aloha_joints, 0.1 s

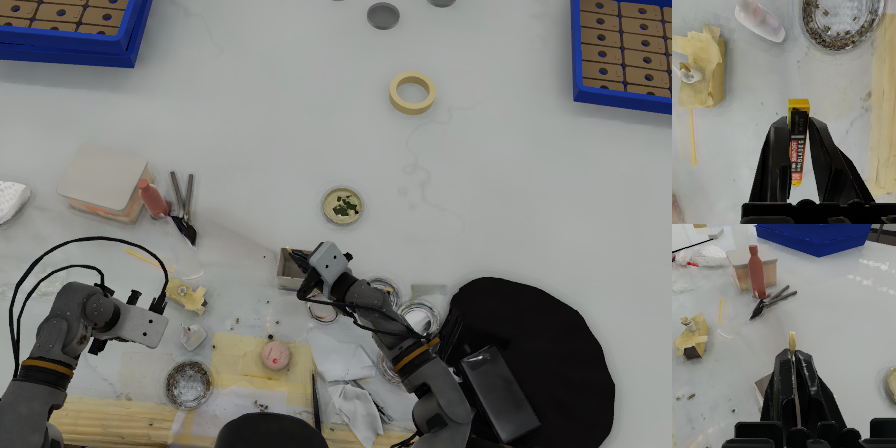R joints -50 -26 44 18 45 13 18, 385 48 122, 52 80 -30, 83 -55 -2, 2. L joints -27 93 -26 4 -10 -8 -83, 225 294 106, 1 -16 -99, -99 16 -4, 13. Camera 39 -40 1030, 42 2 -91, 11 -99 2
[-0.477, 1.630, -0.453, 0.066, -0.173, -0.146, -1.456, 0.16, -0.877, -0.462, 0.762, 0.313, 0.791, 0.220, 0.311, 0.03]

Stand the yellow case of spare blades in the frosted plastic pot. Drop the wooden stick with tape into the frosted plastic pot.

[-0.527, 1.664, -0.494, 0.076, -0.340, 0.012, -1.418, 0.09, -0.861, -0.434, 0.778, 0.370, 0.755, 0.158, 0.319, 0.00]
